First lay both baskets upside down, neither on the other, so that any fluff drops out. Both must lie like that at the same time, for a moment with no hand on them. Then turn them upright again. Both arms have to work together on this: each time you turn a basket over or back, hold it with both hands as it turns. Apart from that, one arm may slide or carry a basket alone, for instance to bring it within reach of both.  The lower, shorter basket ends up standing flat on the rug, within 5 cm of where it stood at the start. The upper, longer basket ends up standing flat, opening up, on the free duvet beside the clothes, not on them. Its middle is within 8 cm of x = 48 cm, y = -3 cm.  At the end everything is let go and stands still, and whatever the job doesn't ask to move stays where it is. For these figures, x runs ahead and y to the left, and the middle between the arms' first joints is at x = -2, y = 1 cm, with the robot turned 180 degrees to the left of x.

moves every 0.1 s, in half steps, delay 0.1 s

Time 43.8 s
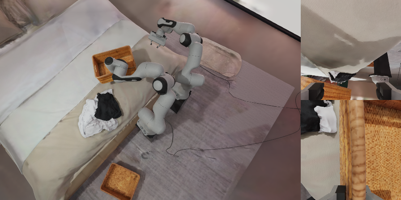C569 R430824446501598521471480594012e532746379 L514850544454548426587510452065e592768493

R644558570502492518490e614556480 L500520512496502490500
R642558564502492516490e606558478 L504514512498502494500
R640560560504492518490 L504510510
R628556544504492518490 L504508508
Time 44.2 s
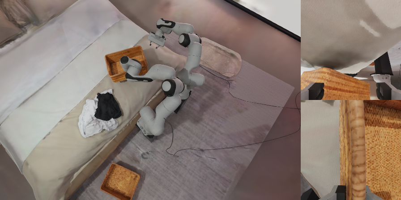C569 R458835455501598520471481594012e547751375 L513852545454548425587506451065e591770494

R616552530504492518490 L502508506
R592548512504492518490 L502508504
R572544500504492516490 L500506502
R540540498504492516490
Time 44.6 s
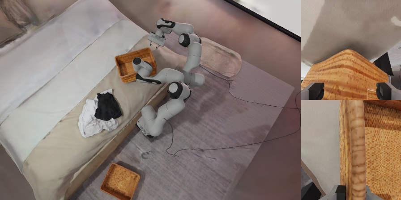C569 R480845458500598519471482594012e559756369 L513852546454549426586505450065e591771494

R518536500504494514490
R500538506502494512490
R490540510502494510490 L502496500
R486536512502494510490 L502498500
